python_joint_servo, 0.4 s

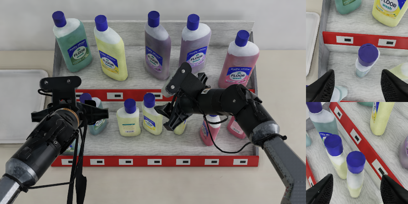R joints 19 103 -80 48 41 -67, 417 -42 221, 40 62 -67, 84 -54 0, 57. L joints -28 88 -68 27 44 -44, 388 176 234, 63 5 -78, 6 -100 -1, 56. Camera 5 -6 967, 48 0 -88, -1 -100 0
right.servo_j([0.336, 1.793, -1.390, 0.835, 0.708, -1.171])
right.gripper.move(0.057)
left.servo_j([-0.482, 1.535, -1.193, 0.468, 0.759, -0.773])
left.gripper.move(0.056)

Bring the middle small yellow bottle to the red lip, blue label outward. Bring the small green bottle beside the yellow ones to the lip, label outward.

right.servo_j([0.344, 1.872, -1.502, 0.789, 0.788, -1.167])
right.gripper.move(0.056)
left.servo_j([-0.482, 1.602, -1.283, 0.411, 0.809, -0.731])
